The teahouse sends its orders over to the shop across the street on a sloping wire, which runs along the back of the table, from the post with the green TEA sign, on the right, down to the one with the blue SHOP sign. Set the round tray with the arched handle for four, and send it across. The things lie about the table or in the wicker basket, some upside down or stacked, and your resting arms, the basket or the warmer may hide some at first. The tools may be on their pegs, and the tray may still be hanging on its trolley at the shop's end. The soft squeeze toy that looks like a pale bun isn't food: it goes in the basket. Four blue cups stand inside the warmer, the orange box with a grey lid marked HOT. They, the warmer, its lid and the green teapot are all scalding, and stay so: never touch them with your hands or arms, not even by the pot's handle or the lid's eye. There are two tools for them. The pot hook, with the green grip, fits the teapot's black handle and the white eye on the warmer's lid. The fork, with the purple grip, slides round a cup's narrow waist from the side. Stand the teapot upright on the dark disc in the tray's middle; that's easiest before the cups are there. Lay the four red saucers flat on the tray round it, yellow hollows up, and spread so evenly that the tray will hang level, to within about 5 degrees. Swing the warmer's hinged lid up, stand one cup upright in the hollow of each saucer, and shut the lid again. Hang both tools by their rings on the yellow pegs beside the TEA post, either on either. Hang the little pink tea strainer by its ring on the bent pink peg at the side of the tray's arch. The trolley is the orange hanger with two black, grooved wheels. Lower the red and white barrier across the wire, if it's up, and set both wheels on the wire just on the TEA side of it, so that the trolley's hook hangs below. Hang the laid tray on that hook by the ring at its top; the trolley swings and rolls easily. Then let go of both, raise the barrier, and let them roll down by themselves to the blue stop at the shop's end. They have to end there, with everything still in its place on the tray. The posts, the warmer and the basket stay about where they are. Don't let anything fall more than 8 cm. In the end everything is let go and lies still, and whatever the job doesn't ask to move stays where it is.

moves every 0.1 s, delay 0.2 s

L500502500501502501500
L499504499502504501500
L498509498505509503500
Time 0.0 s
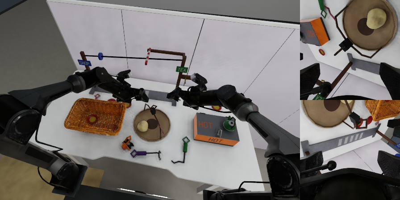C551 R533630354443568546421440490100 L492636356561578516423553535100

L497513496508513504500
L497518495510517505500
L497520496512519505500
L497521497513520504495
L497521498514521504495
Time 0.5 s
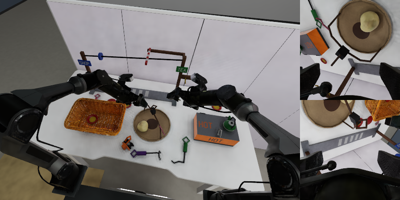C551 R533630354443568546421440490100 L491643353559580511430543557099

L497520498514521504500
L496520499514521504500
L496520499514520504500
L495521499514520504500
L495521499513521504494
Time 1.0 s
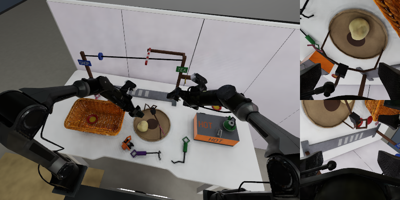C551 R533630354443568546421440490100 L489652350557582507451527583096

L496521499513521504494
L496520499512519503500
L496518499511517502500
L497514500509514502500
L498508501506508501500
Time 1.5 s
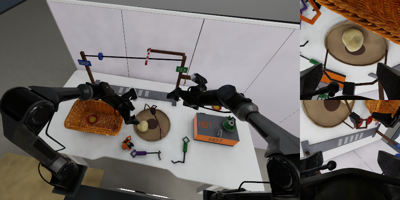C551 R533630354443568546421440490100 L488660348554584503477511597090

L498507502505506501500
L498507501504506500500
L498509500505507501500
L498508500504506501500
L499507501504505501500
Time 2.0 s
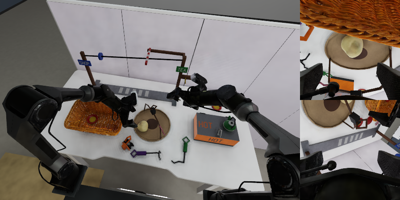C551 R533630354443568546421440490100 L487663348553585502488505599090

L499507501504505500500
L499505501503503500500
L500503501
hold
hold
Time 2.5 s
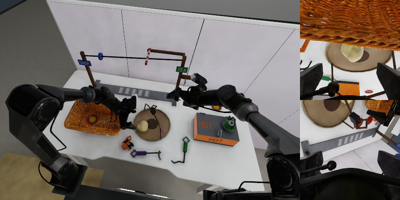C551 R533630354443568546421440490100 L486665348552585503495500600090

hold
hold
L503504501
L505508501
L511517502
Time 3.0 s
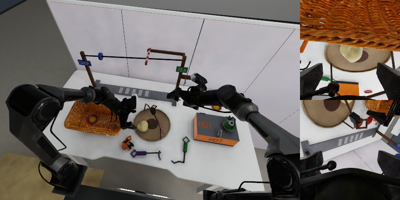C551 R533630354443568546421440490100 L486666348553585503493501600090

L516524502
L520529501
L522530502
L521526503
L520521504
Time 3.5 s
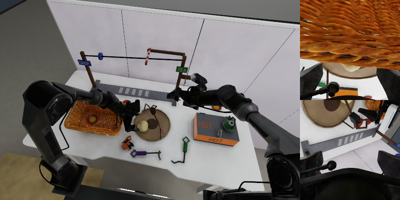C551 R533630354443568546421440490100 L491676348552586503492501600090

L517514505
L514510505
L511505504
L509502503
R499502499501500499500 L507499503
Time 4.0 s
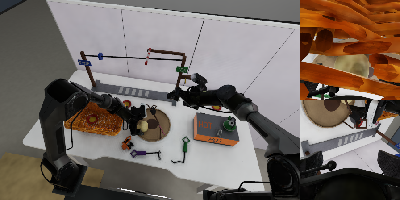C551 R533630354443568546421440490100 L496684349551586503492501600090

R497503499503501497500 L505497502
R494507498507501494493 L505497502
R492508497510501491493 L505497502
R489508496515501489489 L505497502501502498460
R487509495518501487492 L504498502501501499460
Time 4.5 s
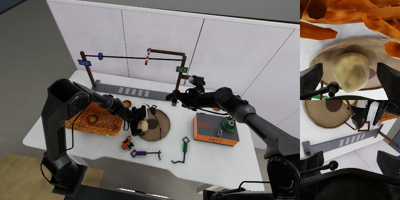C551 R531634353447569549418445489094 L497685349552586504492501600090

R486509495521500487489 L502498501500501499472
R486509496522500487493 L501499500500500499489
R487508496523498487489 L501499500500500499490
R486507497523498488492 L501499499500500500490
R486507497524496489489 L499494499
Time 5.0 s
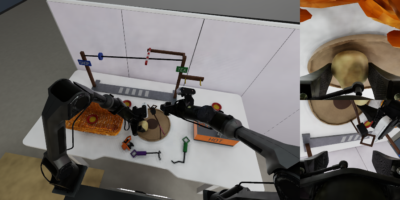C551 R525641350458564565409465477076 L498684350553585504493499600057

R484509496524495491492 L498488498499500500490
R483510495522494492489 L495474497
R483508496521494493492 L492462496
R488504498516495496500 L491465496
R490502498513496497494 L489469496
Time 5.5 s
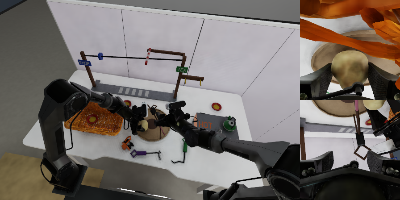C551 R519648347462549579408487463058 L497678349553585503494500600057

R491501498510496498494 L488474497
R492500498509497499500 L489476497
R493500498507497499500 L490480497
R494499498506498500500 L491483498
R495499498505498500500 L493486499
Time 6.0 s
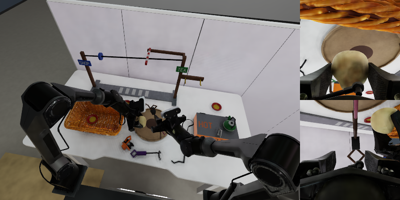C551 R516650347460540583409496458052 L494668347553585503495500600057

R496499498504498500500 L494488500
R496499498504498500500 L495489500
R496499498504498500500 L495488501
R496499498504498500500 L495488502
R496499498504498500500 L495488502
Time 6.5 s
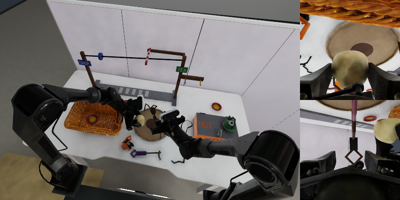C551 R515650346459537584410499456052 L492663346552585502495501600057

R496498499503499500500 L496491502
R497498499 L497494503
R498498499 L498496503
R499497500 L498496503
R499497500 L498496503
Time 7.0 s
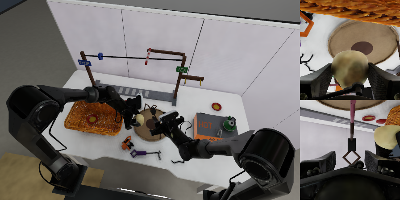C551 R514651346458535584411500455052 L492662346552585502495501600057

R499498500 L498496504
L499497503
L499498502
hold
hold
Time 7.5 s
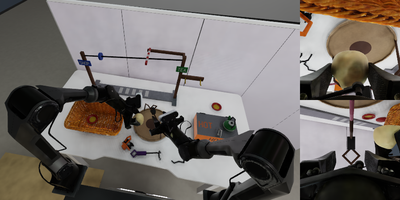C551 R514650346458534584411500455052 L491661346553585503494500600057

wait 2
L498497500500498500490
L495495501500496500490
L489490502500490500490
L483488503500486500490
L477485504499481501490
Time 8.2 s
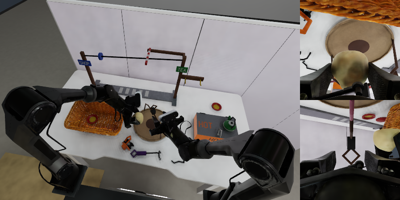C551 R514650346458534584411500455052 L490658347553585507488500599057

L474483505499478500490
L471486507500475500490
L470490508500474500490
L469499510500474500490
L468506510500474500490
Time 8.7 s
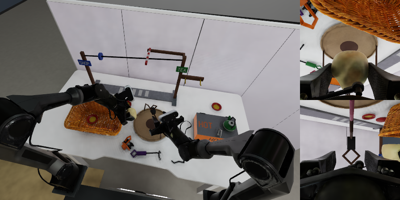C551 R514650346458534584411500455052 L480651348549585520461501592057

L467511511500474500490
L466513511501474500490
L465513512501474500490
L464513512502474500490
L464515512502475500490
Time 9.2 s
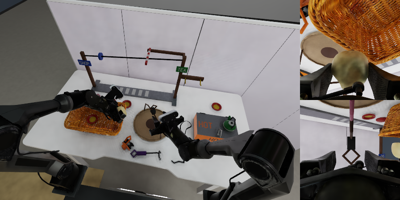C551 R514650346458534584411500455052 L466655352537586536429502570057

L465516512502476500490
L472523510503481501490
L477529509504485502490
L486538506503491502490
L492543505502495501490
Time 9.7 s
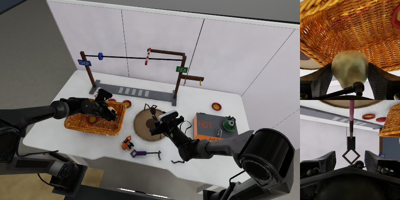C551 R514650346458534584411500455052 L454663355523586546412499547057

L497531504502498501490
L499525503502500498490
L502524502501502497490
L503521500500502496490
L504515498500502496493
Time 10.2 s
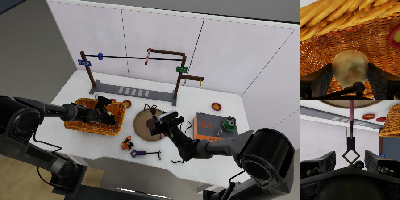C551 R514650346458534584411500455052 L451674356520585548410497543054

R498502504 L503508498500502498493
R495504509 L502505498500501499493
R489506520 L502504498500501499523
R484505529 L502504498500501499523
R484504530 L502504498500501499513
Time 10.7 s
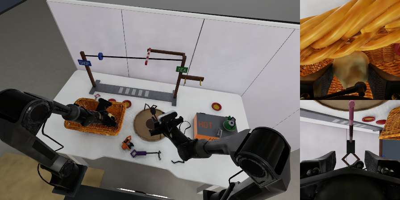C551 R512653349458535584411501455052 L452677357522585548410499544069

R486504526 L501504498
R491503518 L500498497
R494502511 L500491497500500501500
R497500506 L500476499501499502500
R498499504 L499464500501498503500
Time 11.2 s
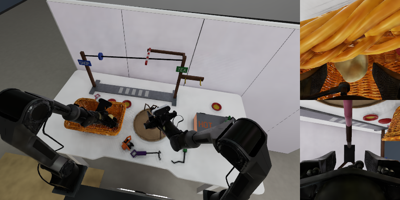C551 R508655356458534584411501455052 L452676356523585548410499544076

R498498503 L500470501501498502500
R499498503 L502470508498497501500
R499499503 L504468514496496499500
R499499503 L506471513497496499500
R499499502500500501460 L507478520496494498500
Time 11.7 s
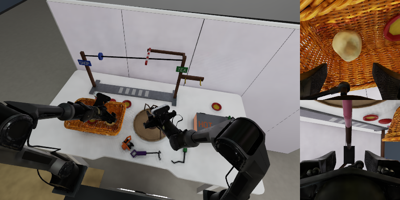C551 R508655357458534584411501455052 L452665359518585549408497540076

R499499502500500500460 L507484529494491498500
R500500501500500500463 L507488532494491498500
R500498501500500500482 L505496535492489498500
R500498501501500500483 L504502537491488498500
R500498501501500500483 L503503532492489498500
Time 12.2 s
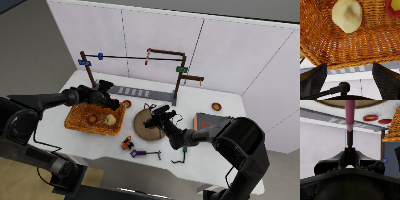C551 R507656357458535584411501455018 L454658371515588546405501530076

L498509529490487499500
L493515529488485500500
R500496500 L488521524486484501500
R500495500 L486522517487486502500
R500494500 L487520511488489502500
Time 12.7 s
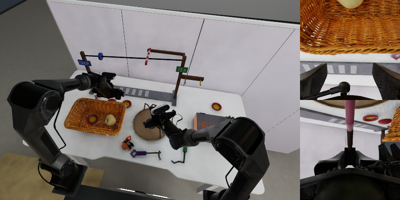C551 R507656357458535584411501455018 L453664385508593535401504511076

R500494500 L491512506492493501500
R500492500 L492508505494494501500
R500489500 L494507505495495501500
R500488501 L494507505495495501500
R500487501 L494506504495495501500
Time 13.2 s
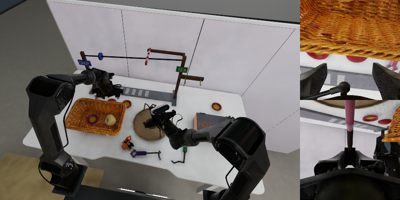C551 R507655357458536583411501454018 L449671388502597525400503499076

R500486501 L495505503496496501500
R500487502 L496503502497497501500
R500486502 L496503503497497501500
R500485502502500502490 L496503503497497501500
R500484502 L495503503497497501500
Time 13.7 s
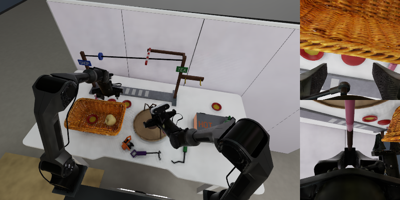C551 R507654357458537583411501454018 L447674390500598520400502493076

R500485502503501502490 L496502502498498501500
R499487502503500502490 L498500501
R499488502503500501490
R499489502503500501490 L499497500
R499488502503500502490 L500497500
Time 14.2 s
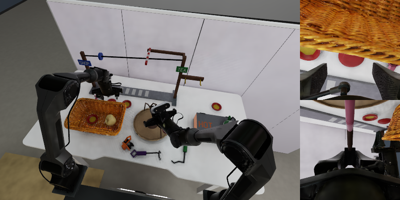C551 R508653357458537583411500454018 L446675390499598518400501490076

R499489502503500502490 L500498500
R499490501 L500498500
R499493501
R499495501
R500497501
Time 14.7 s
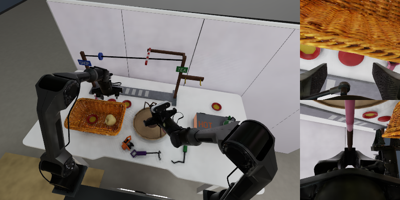C551 R507651357457535583411500454018 L446675390499598518400500490076

hold
hold
hold
hold
hold
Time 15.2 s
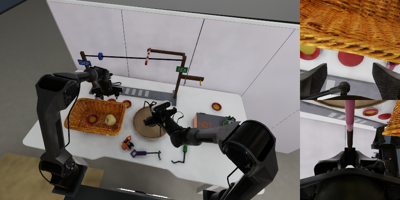C551 R507650358457534584411500454018 L446675390498598517400500490076

R500501501500502500490
R500500502500504500490
R501500506500508500490
R501501509500512500490
R501504512499516499490
R502506513499519499490
R503507513498522498490 L499505501
R504507513498523498490 L499511502
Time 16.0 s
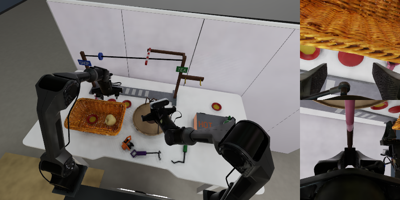C551 R508648362472532591404499471018 L446675390498598517400500490076

R504509512498522498490 L500522505
R504511511498521499490 L499531507
R503515508497518499490 L499532507
R501518505497514499490 L499528506
R500519502497508498490 L498519504
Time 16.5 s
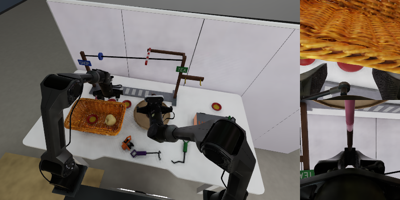C551 R509649369503532595400499504018 L446684392498599517400500491076

R498520500498504498490 L498512503
R497517499498501498490 L497507502
R497513498 L497504501
R497510497 L497502501
R497509497 L498502501
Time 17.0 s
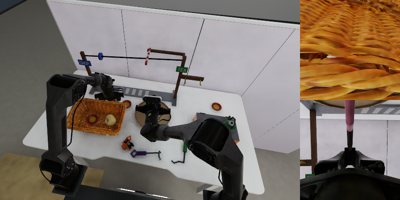C551 R510652370510532594401500510018 L446687393498599517400500491076

R497509497498499499528 L498502501500499500460
R496509497498499499528 L498503501500499500460
R496509497498499499521 L498502501500500500460
R497508498 L497505499499500500460
R498507493 L498503497499500500472
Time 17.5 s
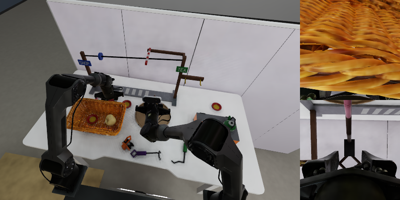C551 R509652370510532594401500510044 L446686394499598519400500490028

R498504489 L498498495499500500491
R498498481497499501500 L501486494501501499500
R499492476497498503500 L505473493504502498500
R500487476496497507500 L510461494509503496500
R500486479495496510500 L514456495512504495500
